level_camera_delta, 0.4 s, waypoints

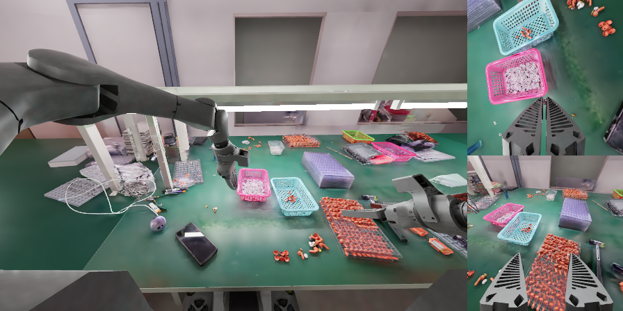R 444 438 409, -19 68 71, 97 0 26, 118. L 0 467 574, 19 97 17, -30 22 -93, 8. Base. Camera 570, -1 47 88, 100 1 0

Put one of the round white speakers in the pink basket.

R500500500500500500500 L568497563517467486498 B500500500
